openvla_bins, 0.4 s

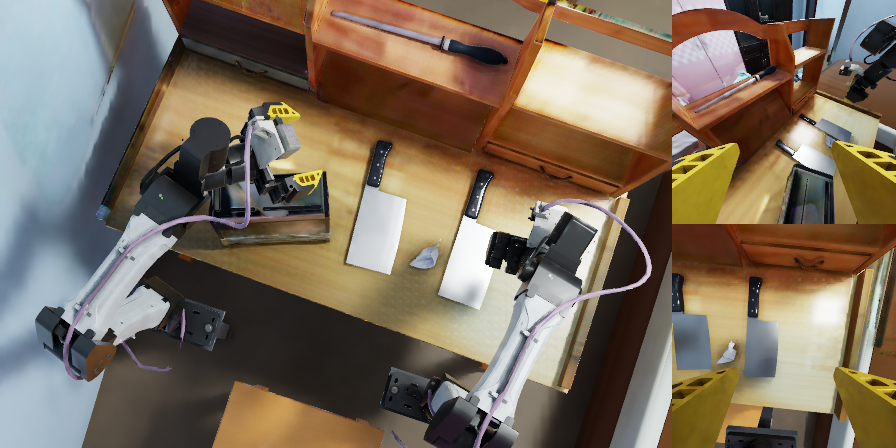R 336 50 1333, 8 -18 98, 97 23 -4, 94. L -51 -122 1203, 88 -28 40, 36 92 -17, 93. Camera 1507, 0 -18 -98

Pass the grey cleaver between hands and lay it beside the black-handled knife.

128 128 128 128 128 128 255 128 128 128 128 128 128 255
